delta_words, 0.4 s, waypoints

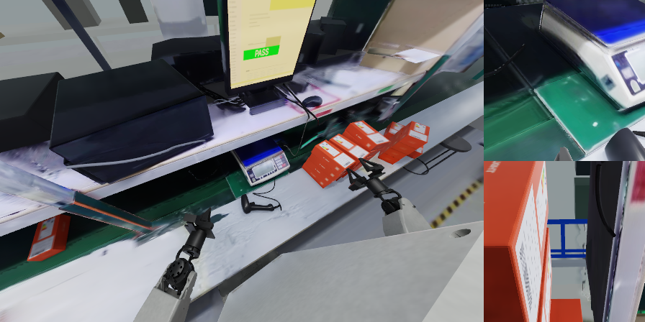R 551 545 373, -31 1 95, 0 -100 1, 88. L -135 572 165, 22 27 94, 97 -17 -17, 0. Base. Head -29 54. Camera 791, 0 81 59, 100 0 0

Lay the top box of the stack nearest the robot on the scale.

R left 20 away 29 tipaway 0 open 1 L right 0 tipaway 0 B500500500
